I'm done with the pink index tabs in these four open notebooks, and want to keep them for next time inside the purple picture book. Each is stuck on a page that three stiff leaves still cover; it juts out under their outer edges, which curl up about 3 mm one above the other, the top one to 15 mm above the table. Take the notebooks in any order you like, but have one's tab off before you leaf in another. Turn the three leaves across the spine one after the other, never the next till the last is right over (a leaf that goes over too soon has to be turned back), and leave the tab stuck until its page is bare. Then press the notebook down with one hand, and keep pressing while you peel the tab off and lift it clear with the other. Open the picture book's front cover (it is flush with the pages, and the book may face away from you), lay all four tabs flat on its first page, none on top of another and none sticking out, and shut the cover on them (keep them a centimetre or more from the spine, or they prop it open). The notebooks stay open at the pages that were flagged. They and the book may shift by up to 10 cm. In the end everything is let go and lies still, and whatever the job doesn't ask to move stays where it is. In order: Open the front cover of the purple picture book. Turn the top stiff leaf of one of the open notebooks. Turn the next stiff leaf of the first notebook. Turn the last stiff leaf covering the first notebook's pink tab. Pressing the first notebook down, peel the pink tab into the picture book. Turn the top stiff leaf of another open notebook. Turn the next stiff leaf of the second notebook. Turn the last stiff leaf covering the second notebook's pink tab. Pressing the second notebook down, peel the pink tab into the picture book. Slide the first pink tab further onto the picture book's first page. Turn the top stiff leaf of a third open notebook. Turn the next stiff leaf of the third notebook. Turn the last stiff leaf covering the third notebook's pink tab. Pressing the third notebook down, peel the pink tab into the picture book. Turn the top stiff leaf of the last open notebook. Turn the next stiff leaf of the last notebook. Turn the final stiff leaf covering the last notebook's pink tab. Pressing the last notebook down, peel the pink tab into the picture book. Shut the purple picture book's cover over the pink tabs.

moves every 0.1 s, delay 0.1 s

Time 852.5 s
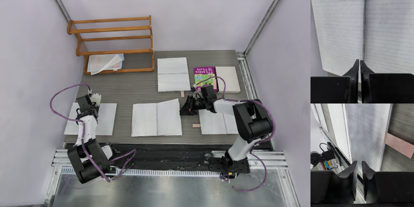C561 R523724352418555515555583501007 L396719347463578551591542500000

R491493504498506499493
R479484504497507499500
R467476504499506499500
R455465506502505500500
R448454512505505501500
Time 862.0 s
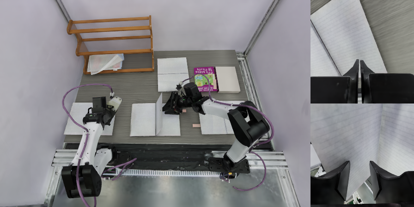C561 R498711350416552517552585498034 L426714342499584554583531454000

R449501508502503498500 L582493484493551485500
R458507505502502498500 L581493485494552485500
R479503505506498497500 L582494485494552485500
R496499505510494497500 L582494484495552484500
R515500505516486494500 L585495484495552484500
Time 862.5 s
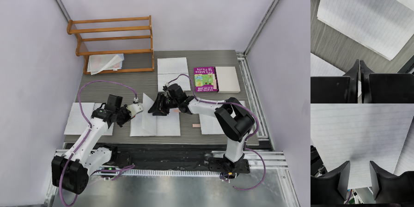C561 R483714349417554513555584499034 L455713337540585533543515411000

R529505504520478491500 L588495486496551483500
R541505504526469488500 L587499487496546484500
R549504506530463486500 L585510482494543486500
R550501505533457485500 L569509484495532489500
R550499504535454484500 L559502490497523489500
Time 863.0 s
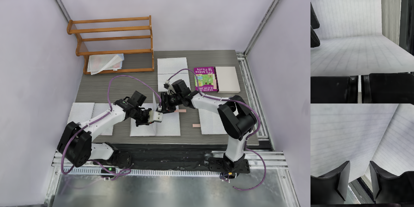C561 R495718352422562504560574531034 L483717331558581495488503401000

R549499505536452483500 L543498494498515491500
R550501505535452482500 L530498494497510493500
R550504507535452481500 L518497495497507495500
R550506511535453480500 L511496495497505496500
R549509514535457481500 L508495495498504496500
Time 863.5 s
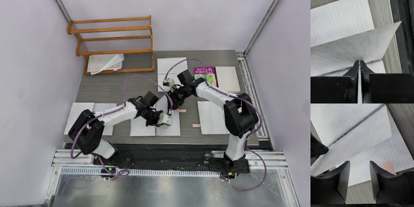C561 R510716357433574495539541582034 L495720330560579485473502404000

R548511517534460481500 L507494495498503496500
R545514515528467483500 L507495494498503496500
R541515513523474486500 L506495494497503496500
R534513506515483489500 L505495495498503497500
R528511499508490491500 L504496497498502498500
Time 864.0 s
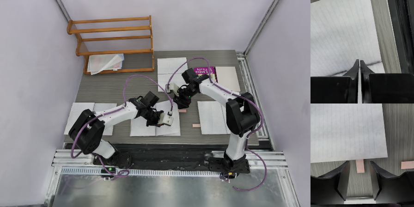C561 R524720363446584497506507600034 L496719329561577484472502404000

R518502500506494494500 L502497498
R511496501505497496500
R508494500504498497500 L498502498
R507494499503499497500 L497503498
R507493500503499497500 L497503498
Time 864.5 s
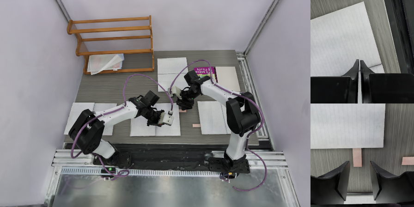C561 R527723363449586497500504600034 L497718329563575482470502404000

R507493500503499497500 L498502499
R506493499503499497500 L498501500
R505494498
R504496497
R502500497
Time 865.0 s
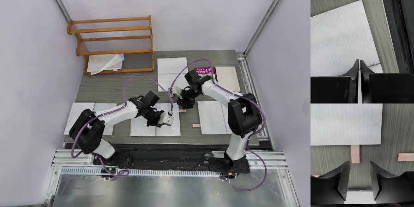C561 R529721363451587500499500600034 L497718329562576481470501404000

R501503497
R500503498
R499503499
R499502499
R499502500
R499502500
R499502500
R499502500
R499502500
R500502500
R500502500
R500502500
R499502500
R499502500
R499502500
hold
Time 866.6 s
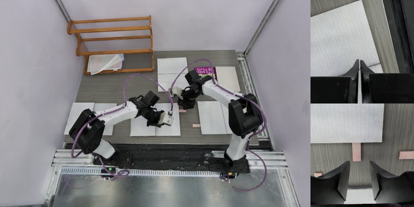C561 R529721363452588499499501600034 L497718329562576481470501405000

hold
hold
hold
R499497498497505502466 L495499501500497501500
R499495496494509502466 L490498502499494502500
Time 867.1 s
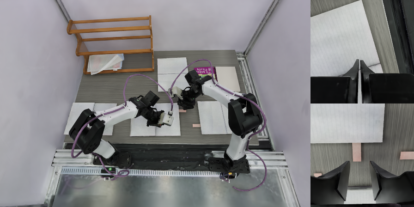C561 R529722363452588499499501600029 L497718329562576481470501405000

R498490493489517504478 L478494508498486503500
R498485491485524506500 L467490512497477504500
R497479491481532509500 L453484519497465504500
R496474491478539511500 L445484520496456504500
R496472490476544514500 L440488517494450505500
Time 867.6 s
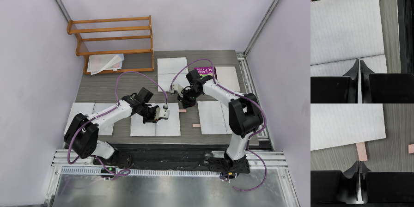C561 R530721361450586498521515597000 L490713335564576495490502400000

R495470489476547515500 L439492517493446505500
R495473489477548516500 L441494516493444505500
R494476492478549516500 L441496515493443505500
R494483495479548517500 L441497515493442504500
R495489497479548517500 L441497514493442504500
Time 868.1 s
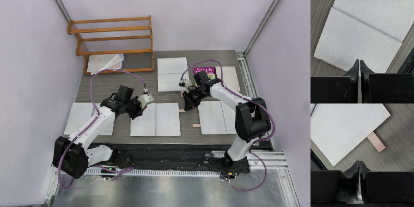C561 R532718355442581503564544563000 L470705344554578532550501413000

R495494500481545516500 L440497514494443504500
R495497503483542514500 L440494515495444503500
R495498504487534512500 L441488518498448503500
R497499505491528510500 L442481522500451502500
R498497505495519507500 L449477523502460502500
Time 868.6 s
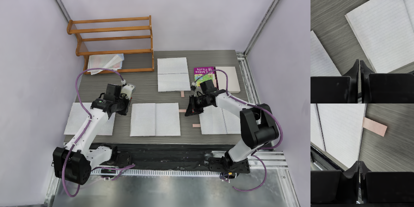C561 R533723349438577512578561512000 L450703351522583551592500460000

R499496505499513505500 L454480521502468502500
R499491507503507504500 L465488515501478501500
R499490507505504503500 L474492510501485501500
R499489508505502502500 L484495506501490501500
R498488508505502502500 L491496504501494501500
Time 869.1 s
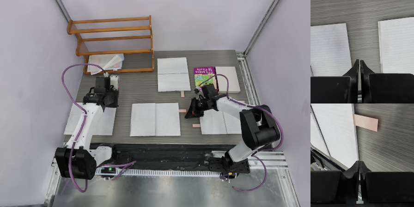C561 R533726347437577514577564497000 L437697357505582557599501489000

R499488508505501502500 L494497503501495501500
R499489508505501502500 L494498503501496500500
R499489508505501502500 L494498503502496500500
R498489507505501502500 L495497503502496500500
R498491506504501501500 L496497503502496500500
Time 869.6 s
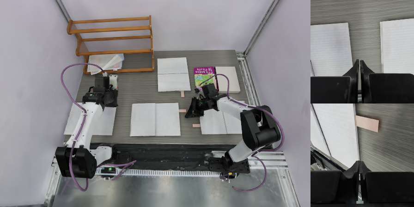C561 R533724348437576515577564498000 L436697358504583556600501491000

R499495504 L497497503502497501500
R499499502 L498497503
L499497502
L500497502
L501497502
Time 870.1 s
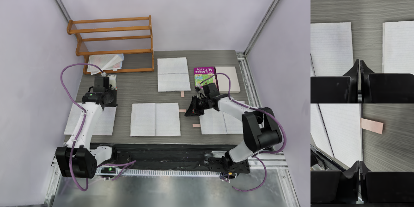C561 R533722349436575518576565499000 L435697358501583556600502495000

L501498502
L501498502
L501498501
hold
hold
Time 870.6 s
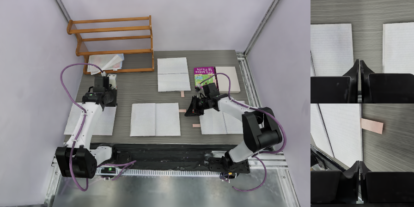C561 R533722349436575518576565499000 L435697358501582557600502495000

hold
hold
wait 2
R496502504501499504500
R492505506502499508500
R490514507502498511500
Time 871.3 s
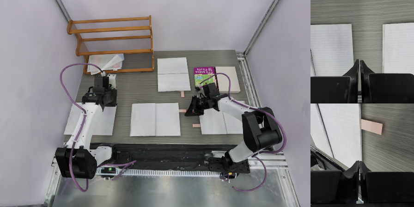C561 R533723350436575519576565499000 L435696358501582558600502495000

R488521503502498513500
R489529494499498508500
R489532488498498504500
R490525489498497502500
R491520490498497502500
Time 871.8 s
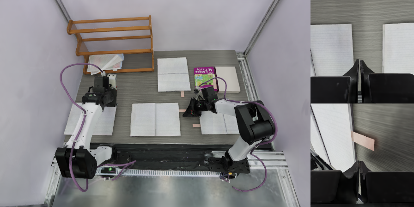C561 R531732352432570520572570499000 L435696358501582558600502495000

R493516489498497502500
R495514488498498501500
R496514487497498501500
R496516485496498500500
R496517484496498499500
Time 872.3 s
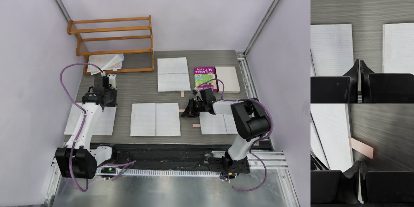C561 R529734353430568521570571501000 L435696358501582558600502495000

R496519483495498498500
R496520482495498498500
R497521482494498497500
R496521482494498497500
R495520483494499496500
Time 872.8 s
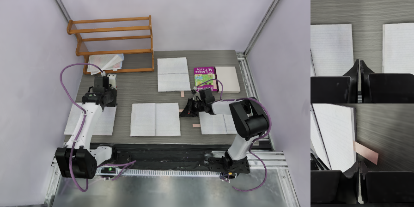C561 R527734354428566522568573502000 L435696358501582558600502495000

R493517484494498496500
R491515485494498495500
R493511483494498495500
R493508482493498495500
R494506481493498495500
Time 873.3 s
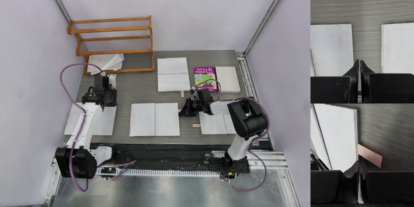C561 R524734354428566523568573502000 L435696358501582558600502495000

R495503481493498496500
R494500480493497497500
R493496480494497498500
R489487482495496502500
R486478484496495506500
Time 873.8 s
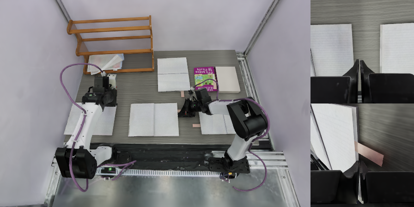C561 R523734352430569521570571500000 L435696358501582558600502495000

R486471492499496513500
R486464498502498519500
R486468496501498521500
R487475493500498521500
R492485490499498515500
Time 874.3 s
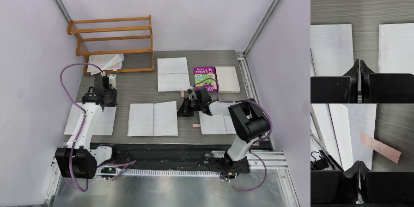C561 R519728352423560520562579500000 L435696358501582558600502495000

R495489490499497510500
R497492492499497507500
R498494492499497505500
R499495491499497504500
R500496491499497504500
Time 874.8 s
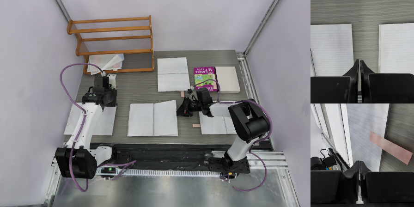C561 R517726351418554520555584499000 L435696358501582558600502495000

R500498492499498503500
R500498494
R500497497
R499496500
R500497500
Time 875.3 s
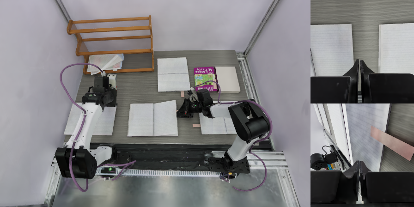C561 R517726349416552518553585499000 L435696358501582558600502495000

hold
hold
hold
hold
R496499501498503499534
R493496502497505498534
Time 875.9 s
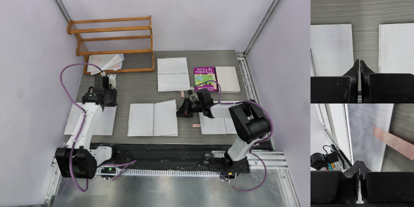C561 R517725349416551518552585499003 L435696358501582558600502495000

R480487503496506497529
R470480504497506496500
R456471505498504497500
R449464510500504497500
R445466513502505498500
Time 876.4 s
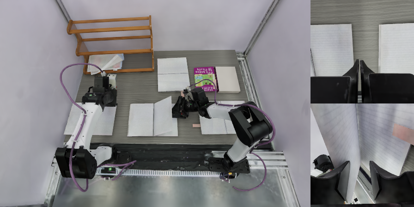C561 R508719348416552518552585496034 L435696358501582558600502495000

R443471513502506498500
R440485511501505498500
R439499511500505498500
R447514509499503496500
R456520506500502496500
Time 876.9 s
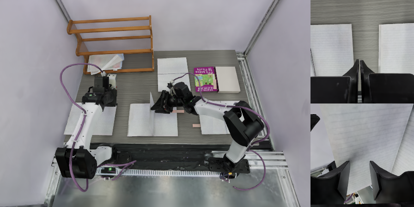C561 R485708350415549518550586500034 L435696358501582558600502495000

R477514506505499497500
R493508507510495497500
R512506509518489497500 L502501500500498499500
R525508510525482496500 L504503499500496499500
R538510510533475494500 L513507496500494499500
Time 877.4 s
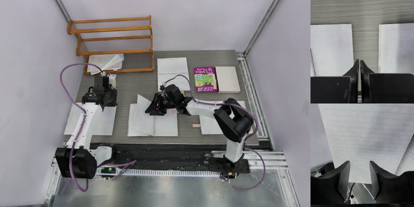C561 R480712349416551515553584508034 L435696358501582558600502495000

R548512508538470493500 L521511494499492499500
R551509504543465492500 L534517489498491499500
R550505502545461492500 L541522486497489498500
R548504501546460492500 L550526483496488498500
R548506500546460492500 L556529482495488498500
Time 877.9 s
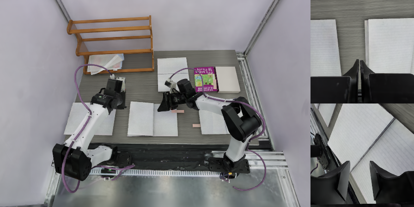C561 R497715355415552510547567557034 L448699355502583556600501496000

R546506502545461492500 L563534481493488498500
R546506503545461493500 L567536479492489499500
R543508505541464494500 L567536480492490499500
R541509506538467495500 L567531484495491499500
R534510506530474496500 L558522491498492498500
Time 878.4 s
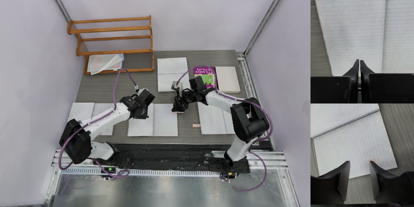C561 R515717359417556503520525595034 L475713344500590544600502495000

R529510506524479497500 L550517495500494498500
R520508503514486498500 L533512499501495499500
R514508501507492499500 L521508501502497501500
R507506497501495499500 L510504504503497501500
R503506495498496500500 L505500505503497501500
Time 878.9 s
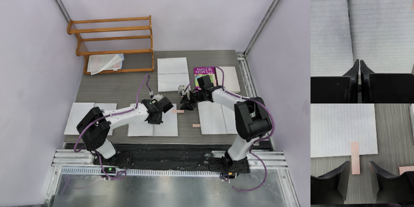C561 R525719363419558504504499600034 L491720339500592540600502495000

R501506493497497500500 L503499505503497501500
R500505494496497500500 L502499506503497501500
R500505494496498500500 L501499505502497501500
R500506494496498500500 L501500505502497502500
R500505495496498500500 L501500504502498501500
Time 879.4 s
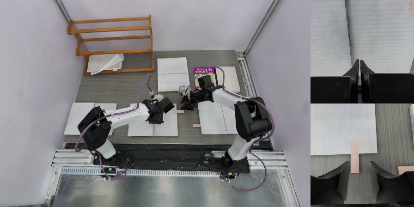C561 R525720363419558503502498600034 L492720340500591541600501496000

R500505497497499500500 L499500502
R500503499 L498500500
L498500500
R499497502
R499497503
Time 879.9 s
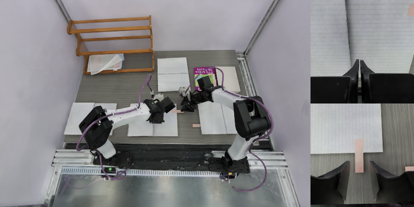C561 R526722361419558500501502600034 L492720341499590543600502498000

R499497503 L499501499
R499498502 L499501499
R500498501
L499501499
hold
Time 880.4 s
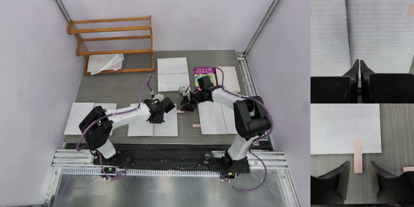C561 R526721361419558500501501600034 L492720341499590543600502498000

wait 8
R498501503501500500500 L502503500500500499500
R497503505503501501500 L506506501501500498500
R495511504503501501500 L508515498501501498500
R494517501 L509521496501502498500
R495520497 L508522495
R497524495 L505521497
R497525494497500498500 L504517500
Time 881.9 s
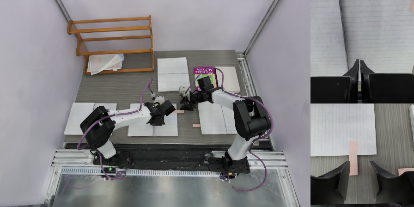C561 R525722364417556504502496600034 L493724339501590544600501496000

R498527492496500498500 L502515500
R498524492496499498500 L502513500500500500500
R498522491496499498500 L501512500
R498521491496499498500 L501513500499500501500
R499521490496499498500 L500513499
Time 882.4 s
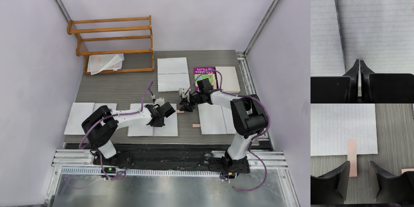C561 R525726364417556504503496600034 L494728339502590544600500496000

R499522489495499497500 L498513498498499502500
R499522488495499497500 L497513497498499503500
R499519489495499497500 L498510497
R499517490496499498500 L498509498
R499515490496499498500 L498508498
